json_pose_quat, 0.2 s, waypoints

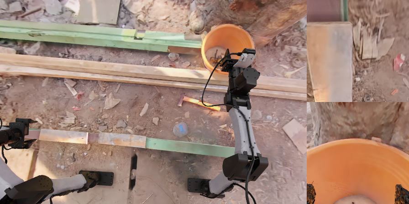R 658 -362 283, 99 -8 -14, -8 -100 0, 68. L 249 567 204, 18 -1 -98, 98 0 18, 86. Camera 285 -26 914, 19 4 -98, 6 -100 -3
{"right": {"position": [0.658, -0.362, 0.283], "rotation": [0.024, 0.756, -0.031, 0.654], "gripper": 0.068}, "left": {"position": [0.249, 0.567, 0.204], "rotation": [0.067, 0.705, 0.704, 0.060], "gripper": 0.086}}

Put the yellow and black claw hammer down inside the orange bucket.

{"right": {"position": [0.622, -0.356, 0.295], "rotation": [0.020, 0.774, -0.029, 0.632]}, "left": {"rotation": [0.067, 0.705, 0.704, 0.059]}}
